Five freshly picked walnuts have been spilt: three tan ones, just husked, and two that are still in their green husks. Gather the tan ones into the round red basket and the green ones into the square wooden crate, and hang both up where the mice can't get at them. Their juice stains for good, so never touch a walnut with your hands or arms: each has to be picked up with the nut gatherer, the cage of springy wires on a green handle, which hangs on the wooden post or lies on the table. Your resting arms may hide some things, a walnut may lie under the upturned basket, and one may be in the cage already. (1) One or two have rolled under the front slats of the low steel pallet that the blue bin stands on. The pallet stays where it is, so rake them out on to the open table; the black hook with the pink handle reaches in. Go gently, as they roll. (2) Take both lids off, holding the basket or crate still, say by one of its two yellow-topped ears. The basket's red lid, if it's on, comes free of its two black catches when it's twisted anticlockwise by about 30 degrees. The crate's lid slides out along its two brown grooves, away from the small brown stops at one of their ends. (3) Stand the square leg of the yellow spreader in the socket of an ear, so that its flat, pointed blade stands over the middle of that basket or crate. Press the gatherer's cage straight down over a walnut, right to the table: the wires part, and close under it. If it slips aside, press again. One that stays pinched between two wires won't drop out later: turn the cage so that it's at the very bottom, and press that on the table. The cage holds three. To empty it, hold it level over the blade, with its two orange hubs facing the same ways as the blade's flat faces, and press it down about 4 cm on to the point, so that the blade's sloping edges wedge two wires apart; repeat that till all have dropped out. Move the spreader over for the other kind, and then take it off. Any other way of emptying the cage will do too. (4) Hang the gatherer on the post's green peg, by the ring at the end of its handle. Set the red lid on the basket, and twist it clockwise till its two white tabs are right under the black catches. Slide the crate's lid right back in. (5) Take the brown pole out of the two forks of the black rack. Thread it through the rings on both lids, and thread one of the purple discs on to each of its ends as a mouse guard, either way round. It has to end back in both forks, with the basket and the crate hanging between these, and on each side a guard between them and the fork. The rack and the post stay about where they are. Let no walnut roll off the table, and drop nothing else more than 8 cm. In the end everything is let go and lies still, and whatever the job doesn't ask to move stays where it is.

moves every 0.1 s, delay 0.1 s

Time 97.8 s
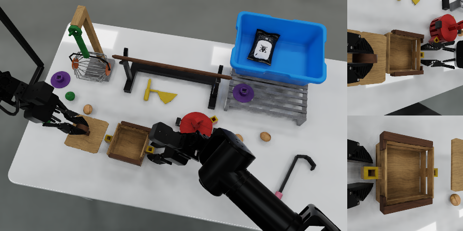C567 R483721312439577517527500596040e572649237 L434697319562576482473499404014e388592274

R508479498e517495502 L483517483
R511476500e520494502 L477520478
R513472499 L479520480
R515468497 L480521481
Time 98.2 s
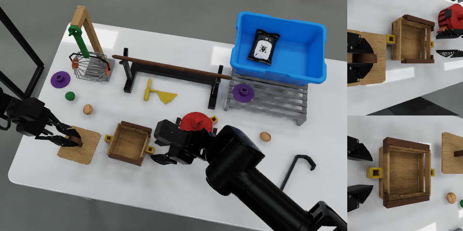C567 R488713310438577516527501596042e577647237 L427704312562576482473500404014e387596272

R511476500 L487515487
R510479506502494496500 L494515494
R515478508502489491500 L498517499
R518474516504488488500 L497519498
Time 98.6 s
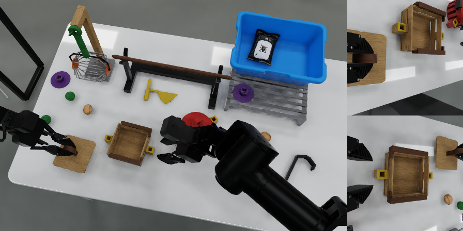C567 R494704311442581512519499598042e583643241 L424710308562576482473500404014e388601272

R517478514503487488500 L498516499
R516481514503486488500 L500509501500500500524
R518483515503487487500 L500503501500500500524
R517485514503487488500 L491489503500500500520
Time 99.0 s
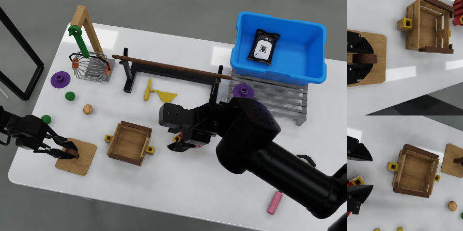C567 R501696316456590505500495600042e585632253 L423714308562576482473499404029e390605272

R515487514503487489500 L482476506500500500509
R509492509501492493500 L486481506e489490491
R507494508501493494500 L492479504e487486489
R509495508501490492500 L494470504
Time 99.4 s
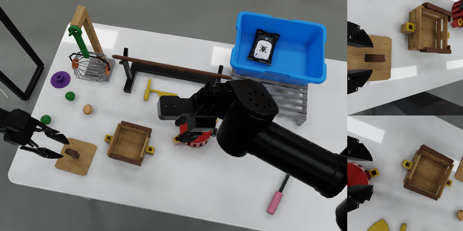C567 R507693319466594501485494599042e585623261 L417707309562576481472498404037e387601270

R510493510502491492500 L493468508
R512495511502490491500 L498482505
R515496512502487489500 L500495501
R509497509502492493500
